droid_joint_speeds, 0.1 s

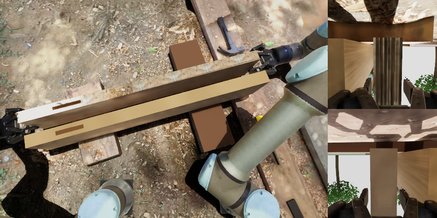R joints 51 -38 68 -30 -54 -180, 536 -311 141, -26 96 1, -96 -26 1, 56. L joints 144 -46 84 -38 -140 181, 307 556 141, 25 -97 1, 97 25 -1, 56. Camera 168 47 858, 24 0 -97, -1 -100 0

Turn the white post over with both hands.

[0.00, -0.01, 0.00, -0.02, 0.00, 0.00, 0.81, 0.00, 0.00, 0.00, 0.00, 0.00, 0.00, 0.81]
